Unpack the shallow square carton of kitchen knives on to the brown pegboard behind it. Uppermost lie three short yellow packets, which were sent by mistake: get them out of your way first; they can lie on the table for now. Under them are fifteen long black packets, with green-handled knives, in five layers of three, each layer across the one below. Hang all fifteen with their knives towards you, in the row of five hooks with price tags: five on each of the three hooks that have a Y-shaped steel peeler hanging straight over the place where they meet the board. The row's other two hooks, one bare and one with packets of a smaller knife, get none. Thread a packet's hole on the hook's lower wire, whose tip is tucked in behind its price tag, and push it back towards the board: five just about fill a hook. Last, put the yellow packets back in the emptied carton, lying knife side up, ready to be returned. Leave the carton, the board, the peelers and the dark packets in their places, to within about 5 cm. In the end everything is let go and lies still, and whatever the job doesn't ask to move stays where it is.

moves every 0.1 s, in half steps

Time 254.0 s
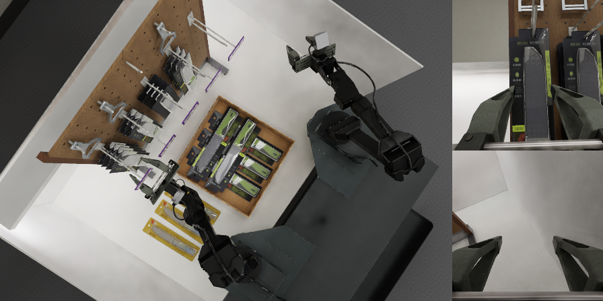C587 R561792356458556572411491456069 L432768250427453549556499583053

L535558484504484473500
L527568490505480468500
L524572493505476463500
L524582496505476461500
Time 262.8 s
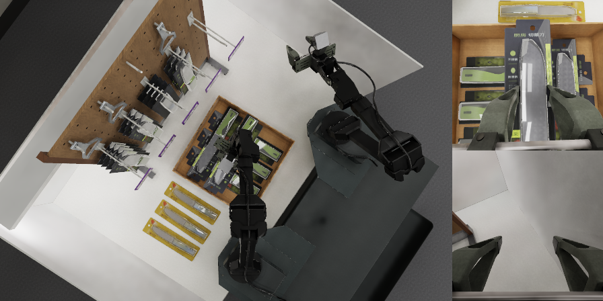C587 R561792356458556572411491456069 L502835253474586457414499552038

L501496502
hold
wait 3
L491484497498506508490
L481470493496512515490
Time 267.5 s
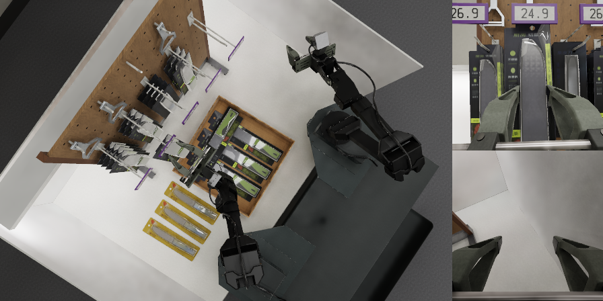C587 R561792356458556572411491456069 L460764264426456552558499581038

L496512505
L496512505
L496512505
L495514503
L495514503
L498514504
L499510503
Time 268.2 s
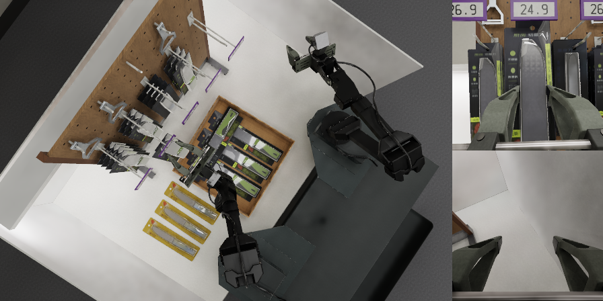C587 R561792356458556572411491456069 L459765264426457552558500581038

L499504503
hold
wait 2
L497500502498498501490
L495502503
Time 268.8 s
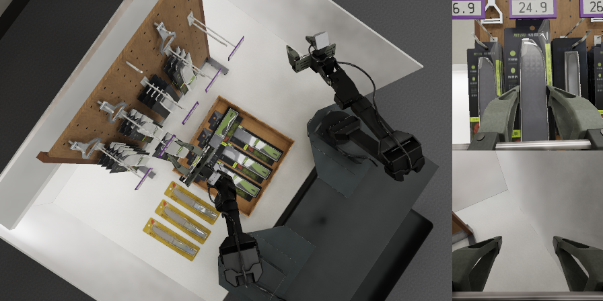C587 R561792356458556572411491456069 L459765265426457552558500582038

L492502506
L489500505
L488504508
L487506509
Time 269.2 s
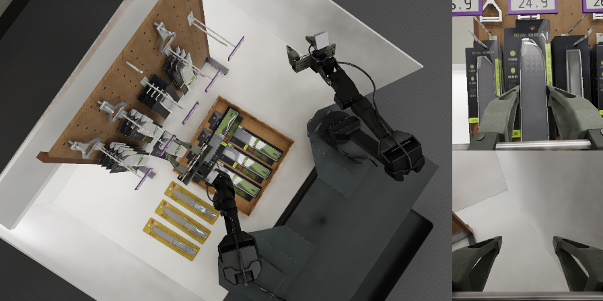C587 R561792356458556572411491456069 L457766266426457552557501582038

L483508511
L482508512
L477508515
L474510519503500501490
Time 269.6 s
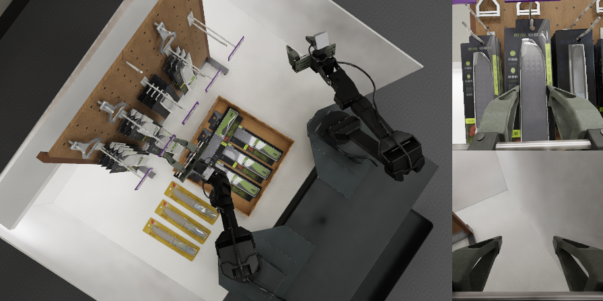C587 R561792356458556572411491456069 L453767268426457552557502582038

L467506522504500502490
L467502522505500504490
L475498517
L478498514504502502490
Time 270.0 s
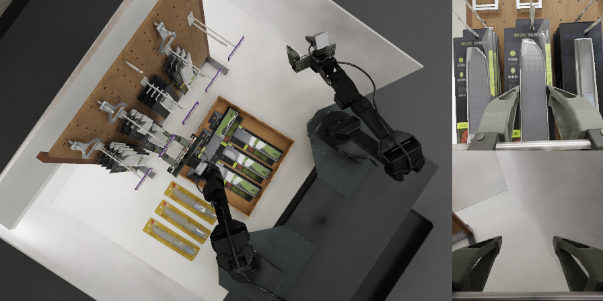C587 R561792356458556572411491456069 L448768272427455551557502582038

L483498514504502502490
L482498512
L485498510
L487498509504500502490
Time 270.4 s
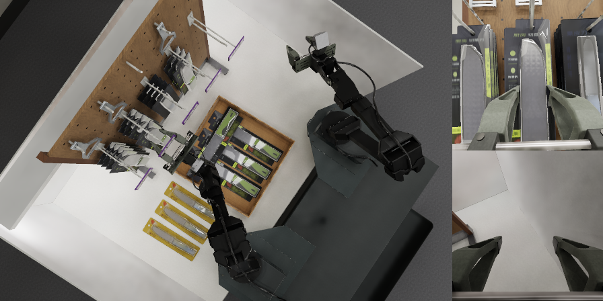C587 R561792356458556572411491456069 L445768274428453551557502582038

L487498509
L488500508
L489498505
L492498503
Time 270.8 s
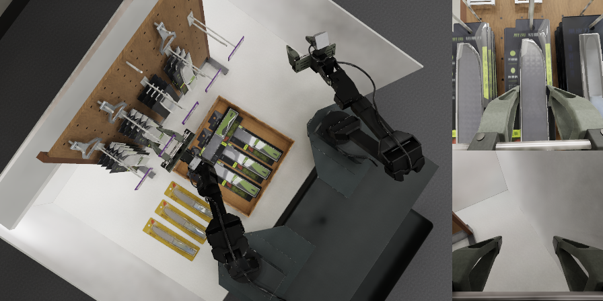C587 R561792356458556572411491456069 L443768276428452550557502582038

L496498501
hold
hold
hold
hold
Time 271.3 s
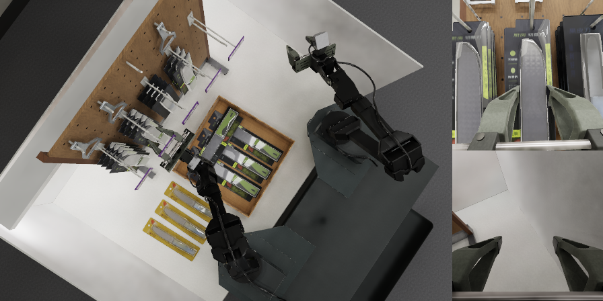C587 R561792356458556572411491456069 L443768276428452551557501582038

hold
L500498500501500502517
L499500498501500502517
L500498500501500502514
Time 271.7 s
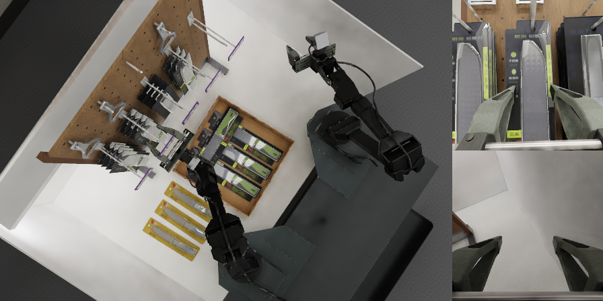C587 R561792356458556572411491456069 L443768276428452550557501582052

hold
hold
L501504502
hold
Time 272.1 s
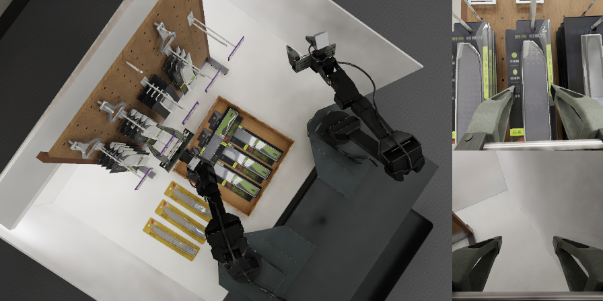C587 R561792356458556572411491456069 L443768276428451550557501582053

L519504490
L537508476
L544526469502494489500
L543532467507490481500
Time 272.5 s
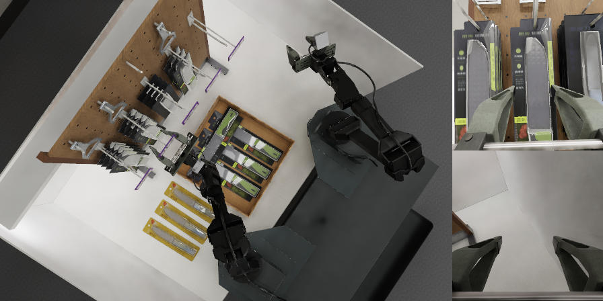C587 R561792356458556572411491456069 L446772272425454548554499584053

L531544470508482473500
L520552472508476466500
L515560476509474463500
L513568484508474461500
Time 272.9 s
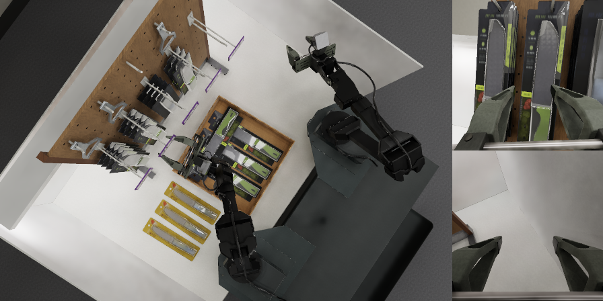C587 R561792356458556572411491456069 L450781267412468533540485591053

L518568491509474463500
L521568491508472461500
L526564495509472463500
L529564497508474461500
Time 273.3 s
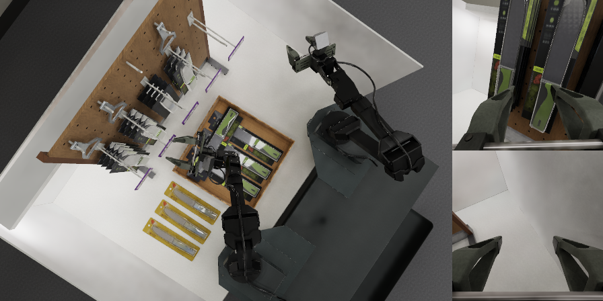C587 R561792356458556572411491456069 L452792265402487515518472594053

L533564500508476461500
L534564501508476461500
L535562503508474461500
L537560505508474461500
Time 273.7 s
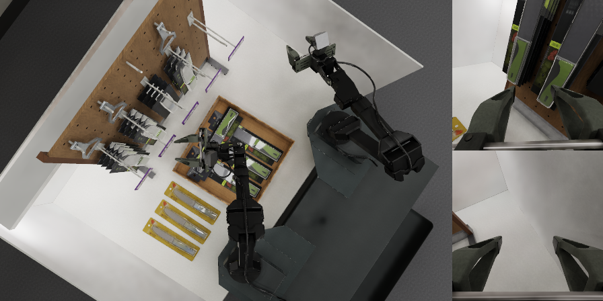C587 R561792356458556572411491456069 L457803264401510498495466594053

L537556505508476461500
L537556505508476461500
L537554505508476461500
L535552503508476461500
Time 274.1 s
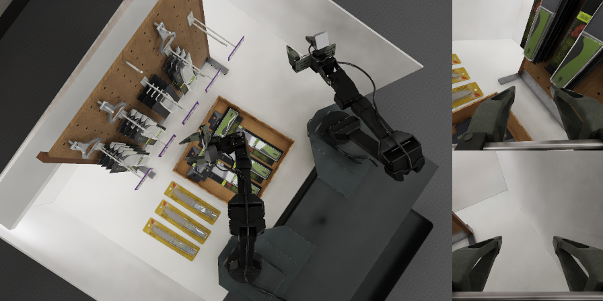C587 R561792356458556572411491456069 L463813264407533483471465589053

L534552501508476461500
L534550501508476461500
L532550501508474461500
L529550497508474461500
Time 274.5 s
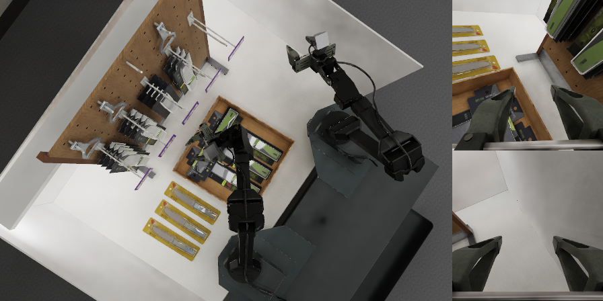C587 R561792356458556572411491456069 L469822264421554471450470581053

L528550496508474461500
L529550497508474461500
L533550500508474461500
L537550502510472460500
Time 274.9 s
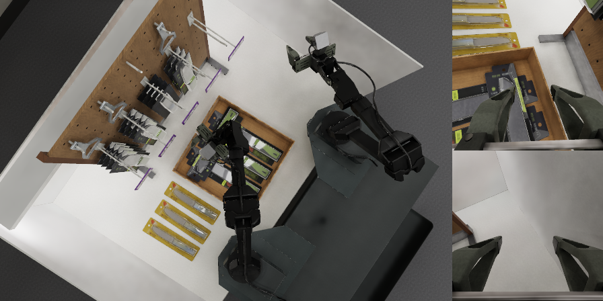C587 R561792356458556572411491456069 L474832263442572462431480569053

L537548505509474463500
L534542504510476467500
L527534504508482476500
L519528504505488482500
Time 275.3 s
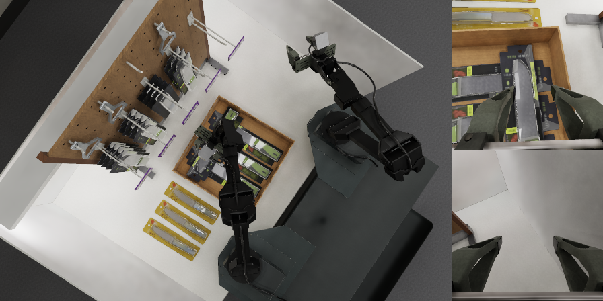C587 R561792356458556572411491456069 L480840263461582458419491558053

L515524504504490488500
L512520504505492489500
L509516503503494491500
L507514503503494493500
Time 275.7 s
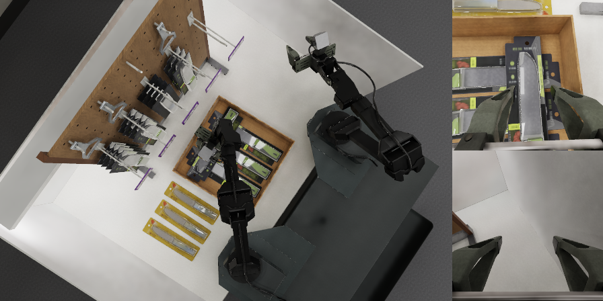C587 R561792356458556572411491456069 L482844263468585458416496554053

L507512503503496493500
L505512504503496493500
L508512504503494493500
L505506504502496496500
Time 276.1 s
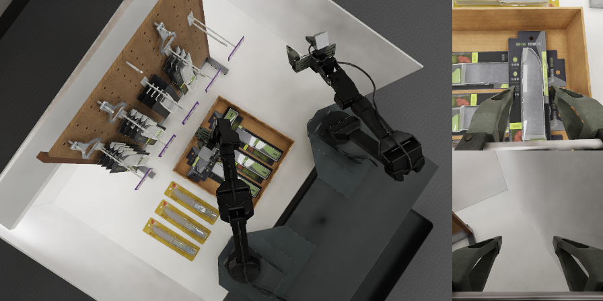C587 R561792356458556572411491456069 L483846264472586457415498552053

L502500503
L499496503
hold
L499496503
L499496503
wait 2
L501496502
L501496502
L501496502
L501496502
L501496502
L499512503
L501530504
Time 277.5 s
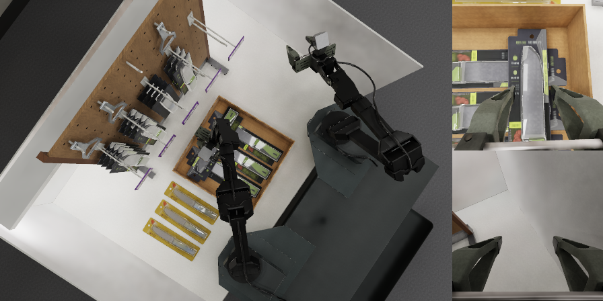C587 R561792356458556572411491456069 L483847264473587458414498552053

L501542504
L501548502
L500542500
L499538498
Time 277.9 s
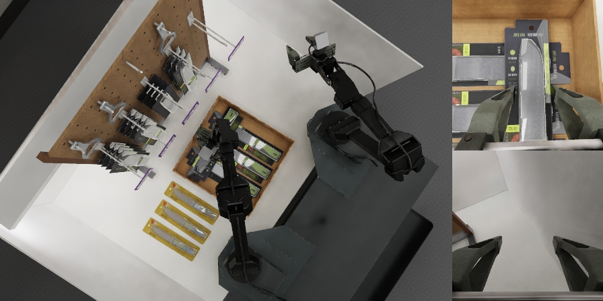C587 R561792356458556572411491456069 L483853265473587459414498551053

L501526497
L501518497
L501512497
L501510497
L501510497
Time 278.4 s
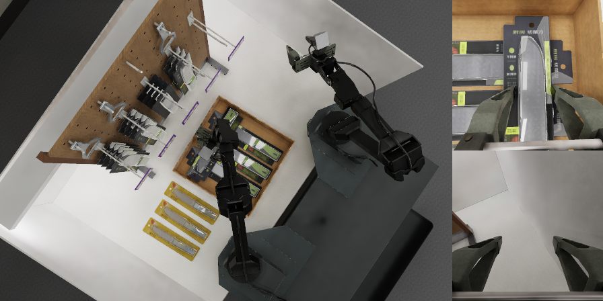C587 R561792356458556572411491456069 L483854265473587459414498551054

L501508497
L501508497
L499508496
L499508496500502500460
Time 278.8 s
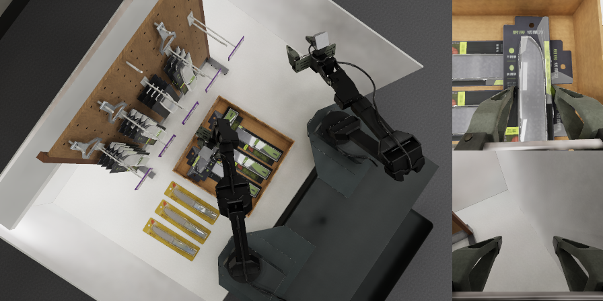C587 R561792356458556572411491456069 L483855265473587458414498552047

L499508496500502500460
L498508497500500500460
L498506497500500500462
L499508496499500498462
